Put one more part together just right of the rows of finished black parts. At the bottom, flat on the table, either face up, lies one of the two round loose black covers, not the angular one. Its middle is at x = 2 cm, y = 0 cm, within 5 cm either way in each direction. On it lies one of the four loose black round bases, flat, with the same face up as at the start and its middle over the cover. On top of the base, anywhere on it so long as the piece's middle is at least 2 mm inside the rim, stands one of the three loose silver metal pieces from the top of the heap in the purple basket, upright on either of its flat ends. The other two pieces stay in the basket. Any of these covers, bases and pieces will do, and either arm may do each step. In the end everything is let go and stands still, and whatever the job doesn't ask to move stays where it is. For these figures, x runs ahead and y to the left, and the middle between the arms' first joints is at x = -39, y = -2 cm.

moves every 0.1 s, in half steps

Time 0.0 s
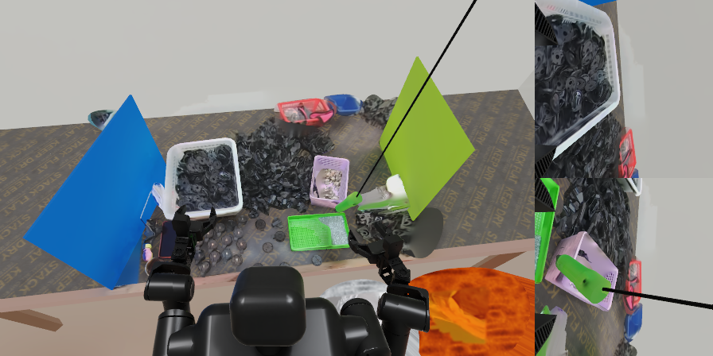C556 R583750367471528591595501530094e582772245 L440748388509524597600500490095e434780268

R482510508493500498460
R463518516486500496460
R427522529476498491465
R403532537465498488481e577498645
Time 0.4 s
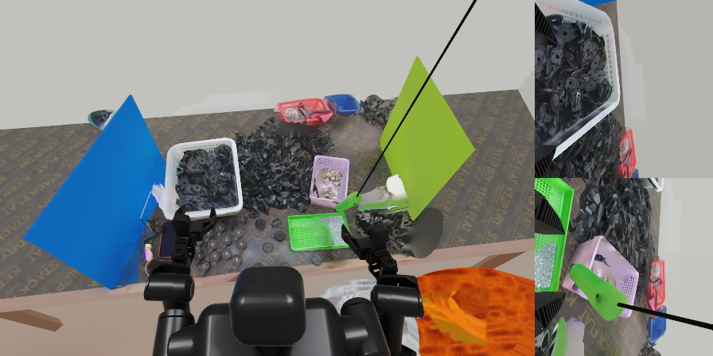C556 R577757370474541587596502528059e586774255 L440748388509524597600500490095e434780268

R388518538466494486495e631446677
R430524524469500487500e625434630
R402532523454498481500e671376656
R380538525442500476500e674332699
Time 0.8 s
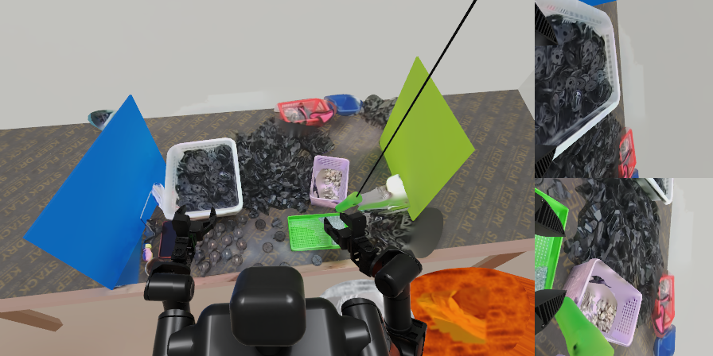C556 R558757378470548582594502533055e600768274 L440748388509524597600500490095e434780268

R365558524426504471500e637312742
R372588520409510464500e569318765
R390614518398516455500e500332766
R406626521396520445500e456324753
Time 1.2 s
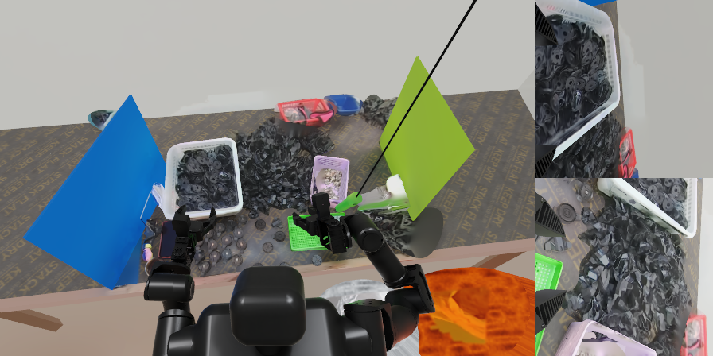C556 R533759382464564568592510539055e609754301 L440748388509524597600500490095e434780268

R410620526403516440500e416320732
R410610533412514440500e375330707
R403598539421512443500e333350676
R403588545434508452500e304380636
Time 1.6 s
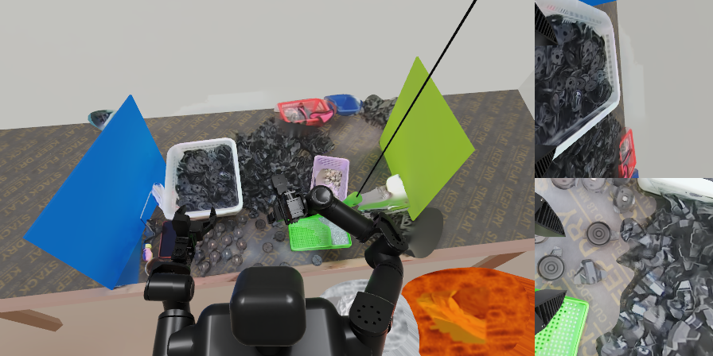C556 R512776384483595526594508532055e592732334 L440748388509524597600500490095e434780268

R405576545446506462500e282412586
R421582535466504477500e312454541
R431592526481504487500e333478509
R467574515494504494500
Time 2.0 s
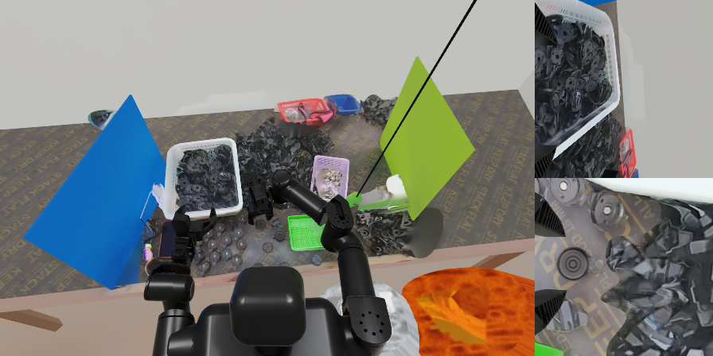C556 R493794390499600500595501530055e554722344 L440748388509524597600500490095e434780268

R496550508
R503526503
R497510497e489494499
hold
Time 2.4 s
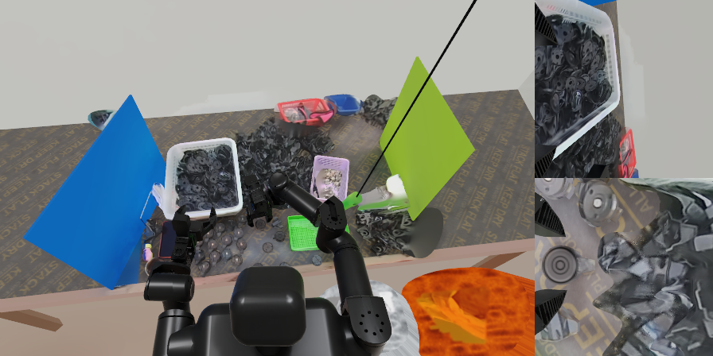C556 R493800391499600500596501529055e550722344 L440748388509524597600500490095e434780268

hold
hold
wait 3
R500512500
R501524497
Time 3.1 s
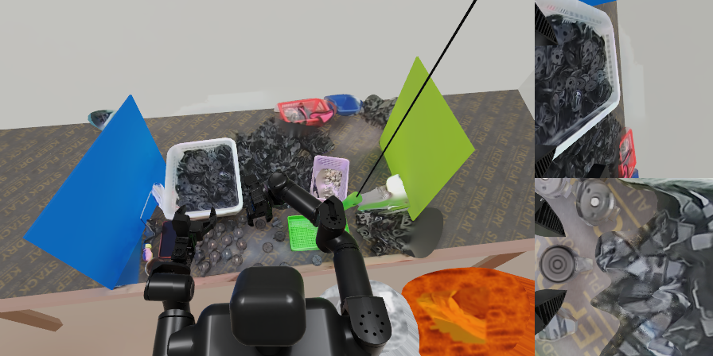C556 R493800391500600501596500529055e550722344 L440748388509524597600500490095e434780268

R503526497
R503522497
R501512497
R501506497
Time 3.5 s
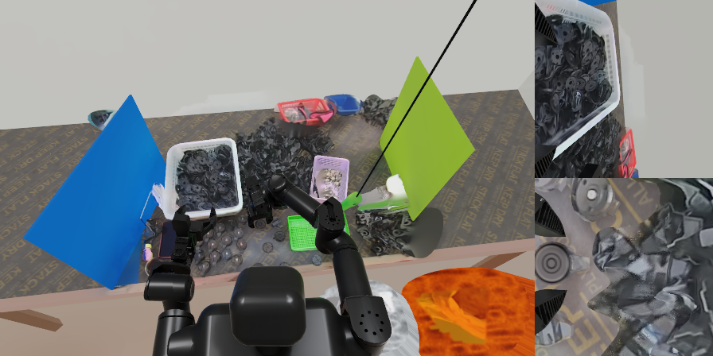C556 R493804391500600500596500529055e549723343 L440748388509524597600500490095e434780268

hold
hold
hold
R501502497499500498470
R499500498499500498470
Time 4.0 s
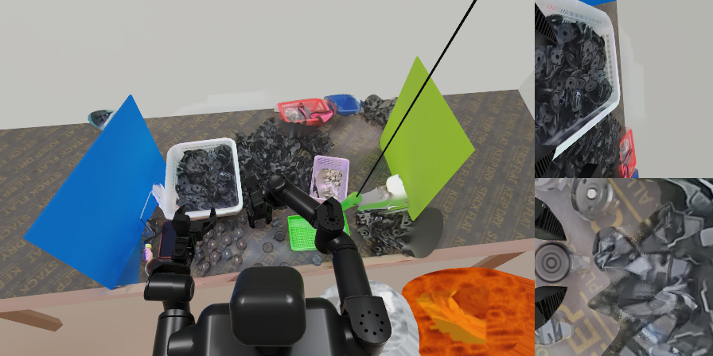C556 R494804391501600500596499529045e549723343 L440748388509524597600500490095e434780268

R499500498498500501477
R500500500498500501483
R500500500500500500483
R500500500500500500483
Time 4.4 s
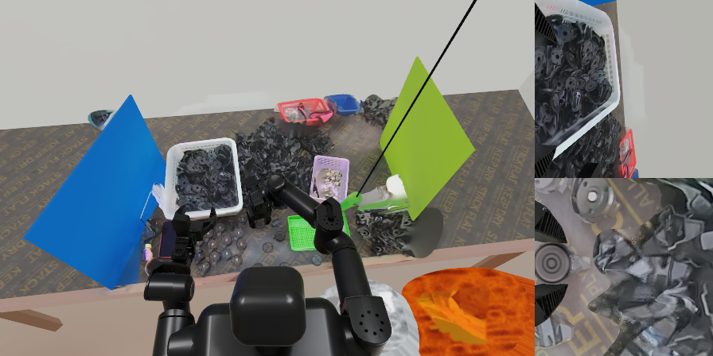C556 R493804391500600500596500529043e548723343 L440748388509524597600500490095e434780268

hold
R503500503
hold
hold
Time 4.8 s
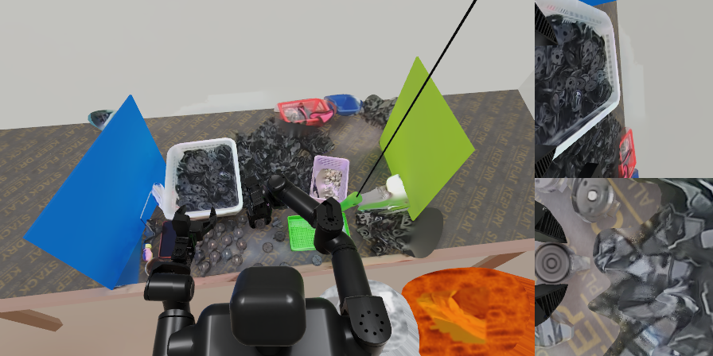C556 R493804391500600499596500529043e548723343 L440748388509524597600500490095e434780268

hold
hold
R501480497
R501458496
R491450480
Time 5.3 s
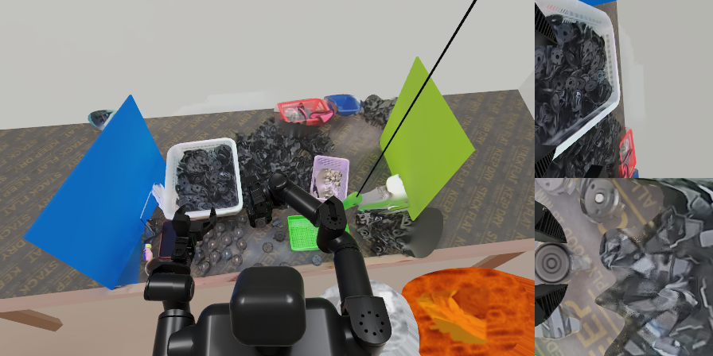C556 R494800390501600499596499529043e550722344 L440748388509524597600500490095e434780268

R485454461501504502490
R482486443e558494505
R481512435501502502490e547496502
R494532456
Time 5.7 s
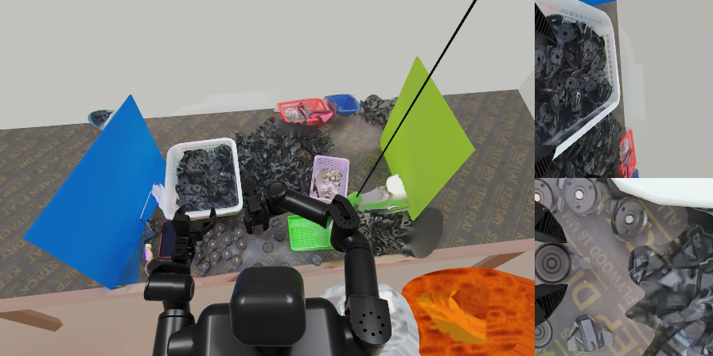C556 R491797380501600501597499526043e561722344 L440748388509524597600500490095e434780268

R495544472
R500538487
R500524494
R498510501e497488503
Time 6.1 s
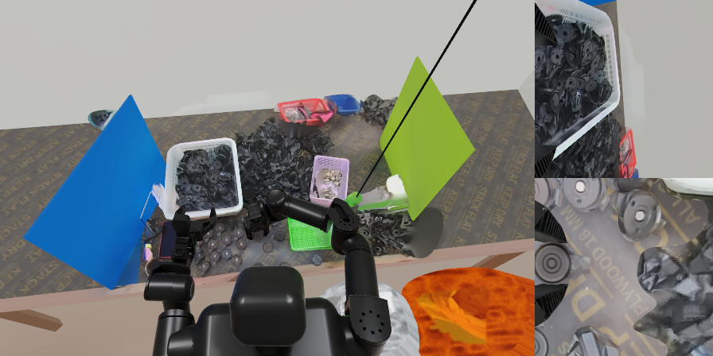C556 R491804378500600501597499526043e562725344 L440748388509524597600500490095e434780268

R497502499e497486503
hold
hold
hold
hold
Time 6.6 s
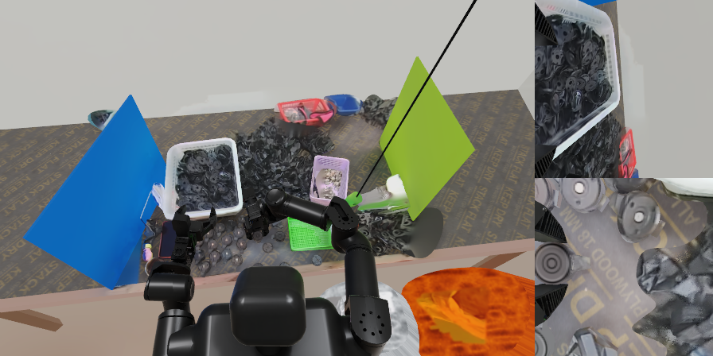C556 R491804378500600501597500526043e561723344 L440748388509524597600500490095e434780268

R499500498498500501514
R499500498498500501513
R501480496500500500510
R502458493
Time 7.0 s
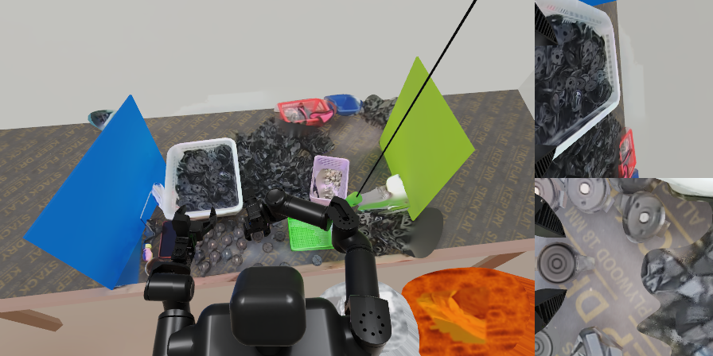C556 R491803377501600500597499526053e562723344 L440748388509524597600500490095e434780268

R519452481
R535456466e565468500
R543486451e570478495
R545512450
